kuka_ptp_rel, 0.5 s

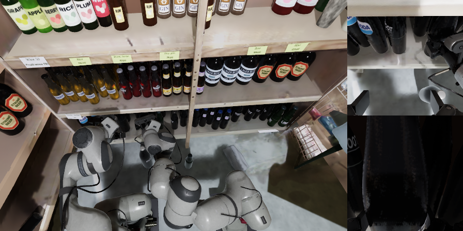R joints -74 -59 113 -123 2 199 60, 562 212 147, 87 23 -43, 26 -97 0, 76. L joints 6 -62 5 -161 1 125 9, 347 342 333, 46 1 -89, 0 -100 -1, 88. Camera -94 37 1191, 53 -2 -85, -8 -100 -2

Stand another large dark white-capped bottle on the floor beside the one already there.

R: PTP_REL {A1 0.19, A2 0.16, A3 -0.08, A4 -0.04, A5 0.18, A6 -0.09, A7 -0.24}
R: GRIP(36.2)
